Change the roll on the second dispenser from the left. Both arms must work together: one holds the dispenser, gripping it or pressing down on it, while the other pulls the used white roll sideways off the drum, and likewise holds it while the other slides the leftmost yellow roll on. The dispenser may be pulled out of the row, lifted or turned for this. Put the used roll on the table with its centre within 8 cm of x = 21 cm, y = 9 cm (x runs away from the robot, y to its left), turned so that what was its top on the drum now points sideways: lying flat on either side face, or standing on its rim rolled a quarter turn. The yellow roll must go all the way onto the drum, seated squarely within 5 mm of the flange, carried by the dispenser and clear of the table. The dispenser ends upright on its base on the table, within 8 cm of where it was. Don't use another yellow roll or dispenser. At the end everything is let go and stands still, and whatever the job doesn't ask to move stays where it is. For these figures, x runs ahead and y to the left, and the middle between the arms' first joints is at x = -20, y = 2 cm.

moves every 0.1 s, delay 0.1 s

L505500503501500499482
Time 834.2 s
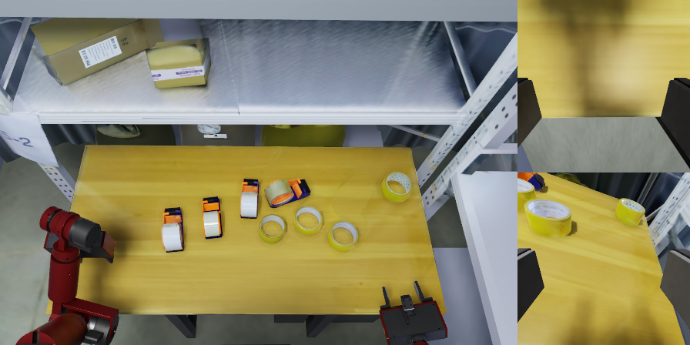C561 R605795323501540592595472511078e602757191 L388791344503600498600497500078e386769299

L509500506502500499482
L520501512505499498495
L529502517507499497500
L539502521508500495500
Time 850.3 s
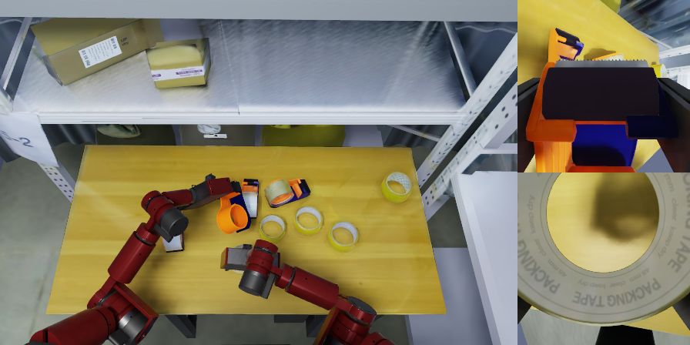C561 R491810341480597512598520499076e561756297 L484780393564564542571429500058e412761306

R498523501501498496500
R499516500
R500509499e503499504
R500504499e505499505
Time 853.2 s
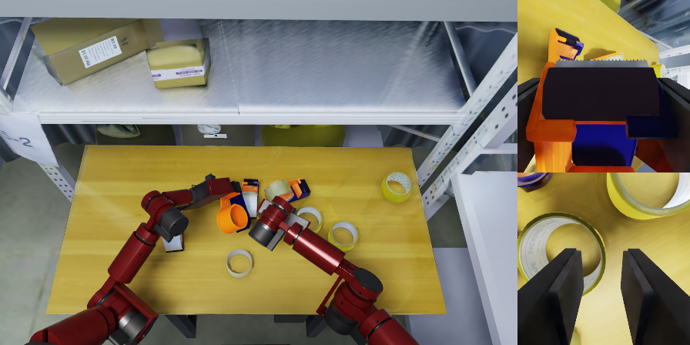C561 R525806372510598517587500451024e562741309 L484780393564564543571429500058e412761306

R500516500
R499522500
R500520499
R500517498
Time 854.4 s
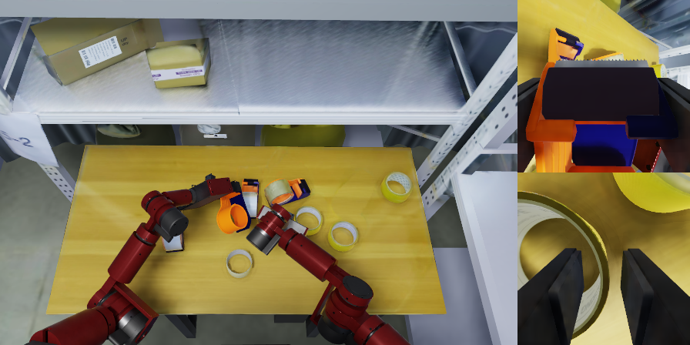C561 R525818372510598517587500451024e556741305 L484780393564564543571429500058e412761306

R500500500500500500494
R500500500500500500494
R500500500500500500494
R502494500
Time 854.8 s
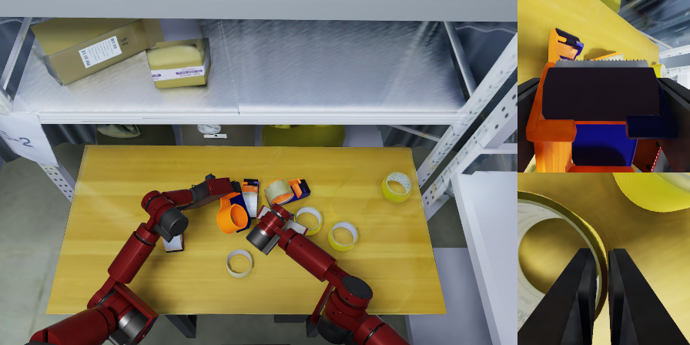C561 R525818372510598517587500450007e556741305 L484780393564564543571429500058e412761306

R503488499500501502494
R508476498499503504494
R512465497497504506494
R506453497496508511494
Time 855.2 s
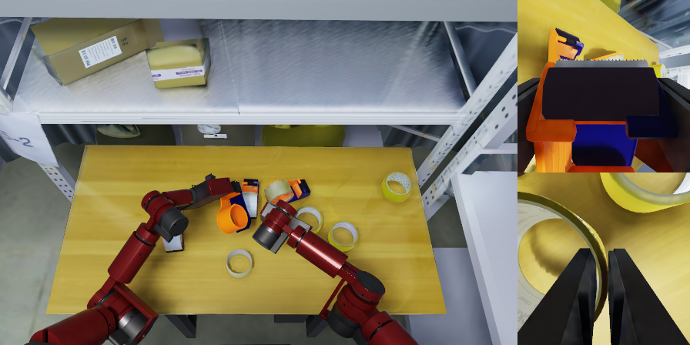C561 R527810371507599515585502448007e566744310 L484780393564564543571429500058e412761306

R501444496494512516494
R492446495493514520494
R484451495492516522494
R481454494491516522494e503499503
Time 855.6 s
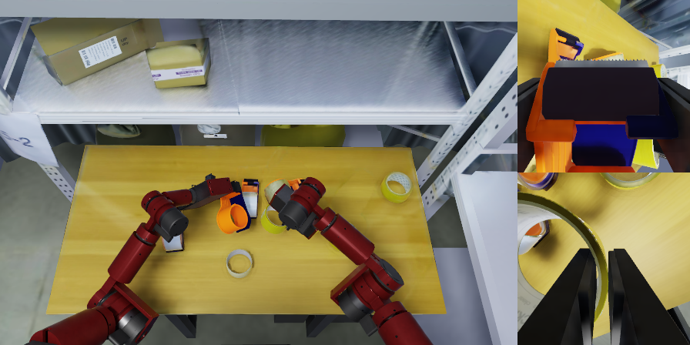C561 R525787368483598505571516431007e576742315 L484780393564564543571429500058e412761306

R481454494491516522494e500502501
R474462490491515523494
R473469490492515522494
R471482488492513519494
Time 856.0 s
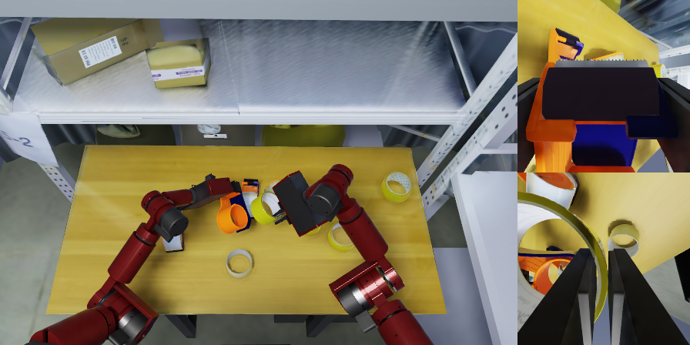C561 R516771365455589500548524416007e577743316 L484780393564564543571429500058e412761306

R470493487493511516494
R475506491496506508494
R481516495499501502495
R488513497
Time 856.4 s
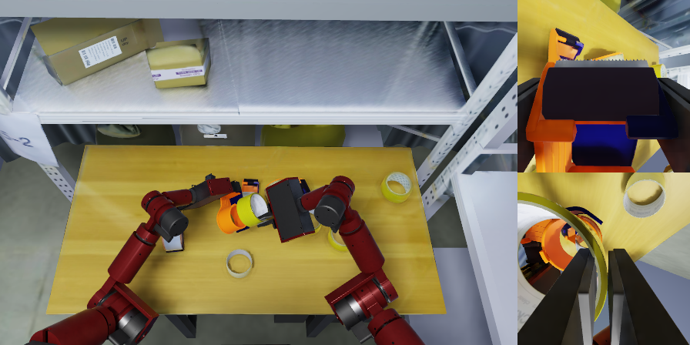C561 R503768361436577502527525407007e575751311 L484780393564564543571429500058e412761306

R493509498
R497504500
hold
hold
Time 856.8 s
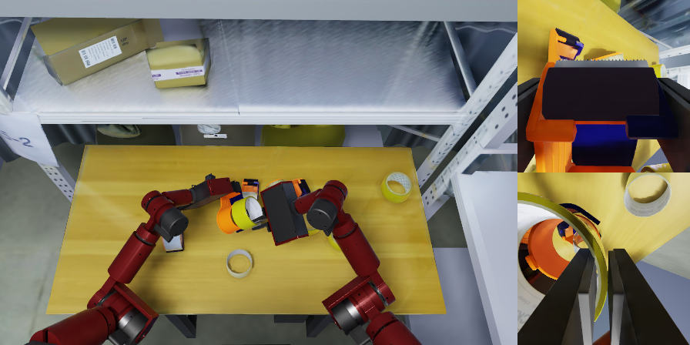C561 R501771360436577501527524407007e573752309 L484780393564564543571429500058e412761306

hold
R497502500
R495504500
R494505499
R495504499
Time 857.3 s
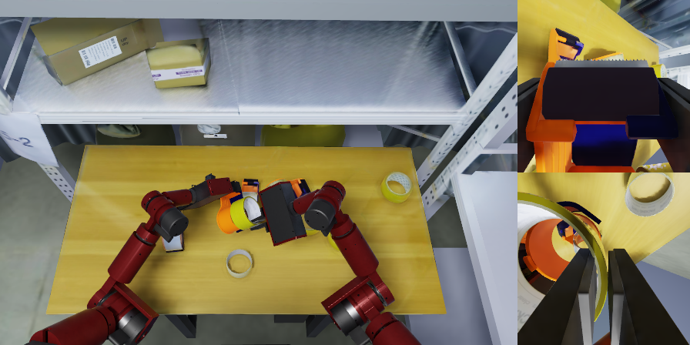C561 R500772360436577501527525407007e573752309 L484780393564564543571429500058e412761306

R498504500
R501504502
R504505503
R505506503
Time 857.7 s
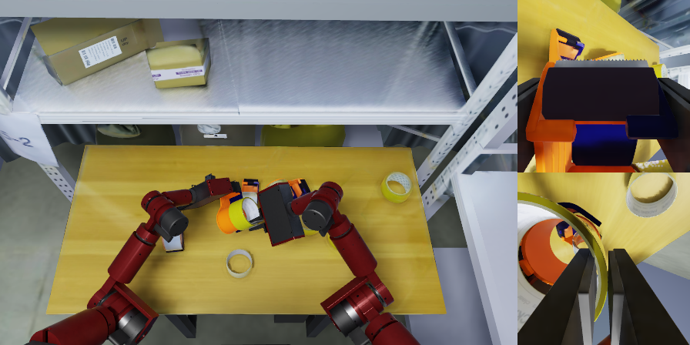C561 R499773361436577501528525407007e572752309 L484780393564564543571429500058e412761306

R501504501
R496502499
R494501498500501499495
R494501498500502497495
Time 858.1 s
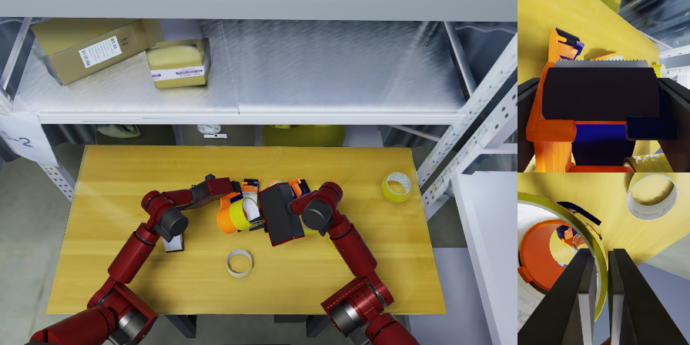C561 R499775361436577502527525407007e572752308 L484780393564564543571429500058e412761306

R494502498501502495495e498496502
R494503499503502493495e497494502
R496504500503501494495
R495504499501501496495
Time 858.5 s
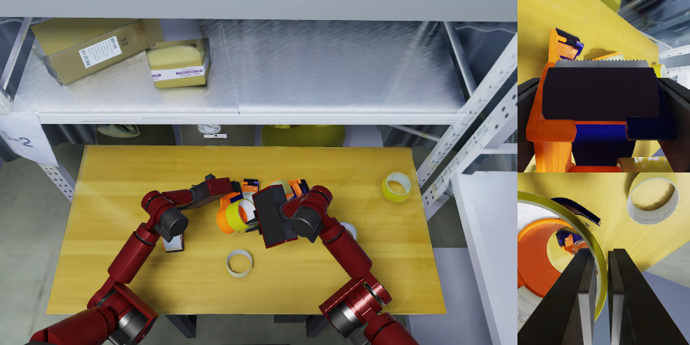C561 R497776361442581505526525407007e571751309 L484780393564564543571429500058e412761306

R497502499
hold
hold
hold
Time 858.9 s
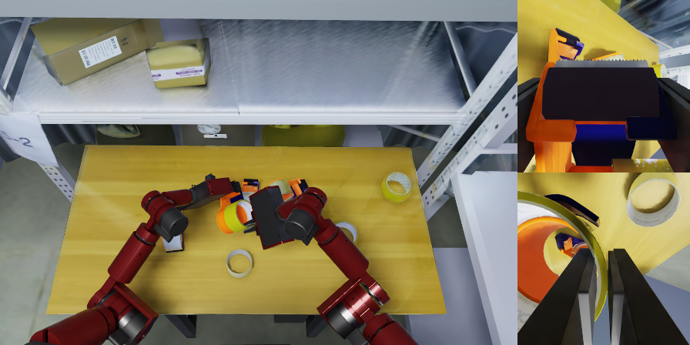C561 R495777360445583506526525407007e570751308 L484780393564564543571429500058e412761306

R499502498499500504495 L499501498499501504490
R498504496499500508495 L498502496498501507490
R496510492497501515495 L497502493497501514490
R493514488495501521495 L495505489496501521490
R491517485494501525495 L495505487496501525490
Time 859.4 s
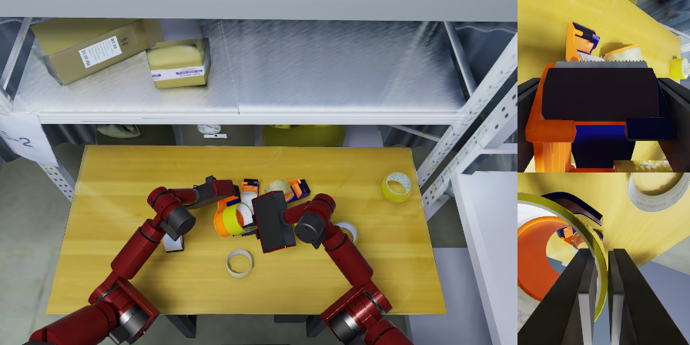C561 R493779358431572504521526406007e572758303 L482782390552576539582443502058e414756309

R489518483494501527495 L495506485495502528490
R489516483494501525494 L496504486496502525490
R489514485494501523494 L496503488497501522490
R492511489496501516494 L497502492497501516490
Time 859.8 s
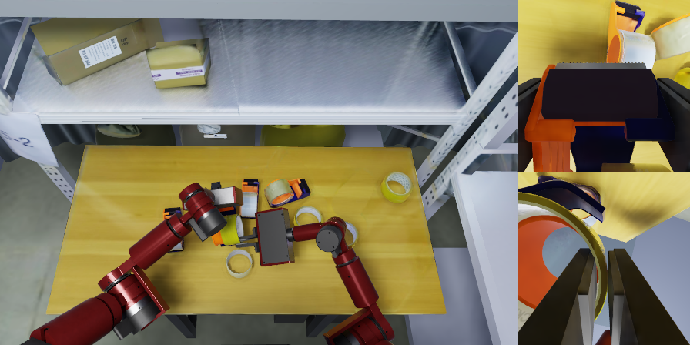C561 R488784351408540501510525404007e575771290 L479785383518593531598480504058e422744315

R496507493497501509494 L499500495498501509490
R498503497498500504514 L500499498500500504490e501491504
R500502499499500500510 Le497495504
hold
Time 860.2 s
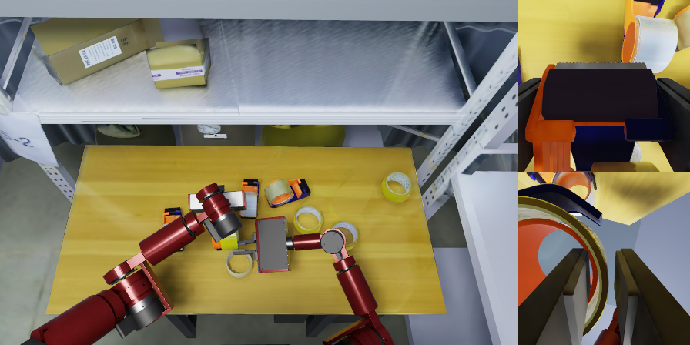C561 R486787349404528500506523403017e575774285 L478786381507595529600492503058e426738316

hold
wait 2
R508499500
R517499501
R514499505
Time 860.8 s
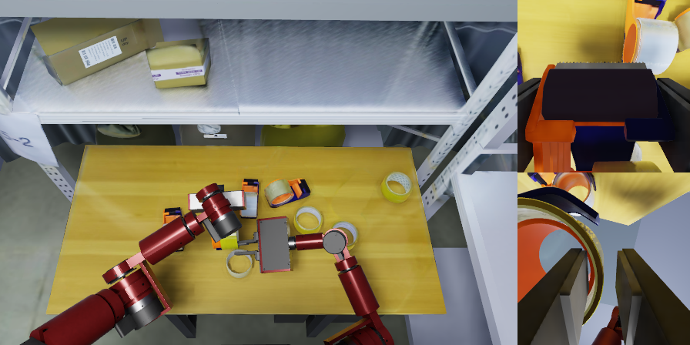C561 R489786349404528500507522403018e576774285 L478786382507595530600492503058e426738316

R507498508
R498499506
R491500503 Le495496504
R486500501 Le495496505
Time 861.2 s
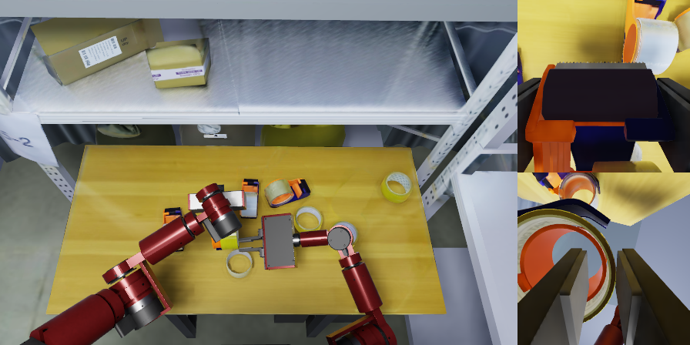C561 R490786351404528500506522403018e577774287 L479786381507595529600492503058e426737316

R484501500 L498500501
R489500499
R494500499
R497500500
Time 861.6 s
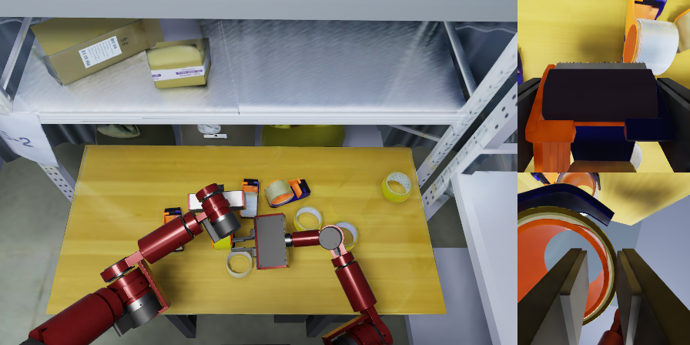C561 R485786351404528500506522403017e574773287 L478786382507595530600492503058e425737317

hold
hold
hold
hold
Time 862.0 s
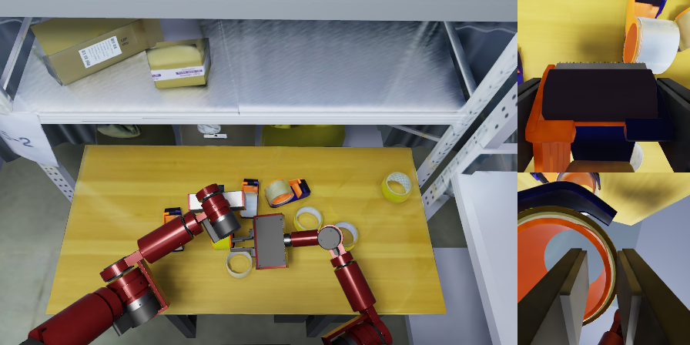C561 R485786351404528500506522403017e574773287 L478786382506595530600492503058e425737317

R505499500
R511499500
R524499501 L497502498498503501490
R534498502 L495504496497506502490
R542497499 L489507491495510503490
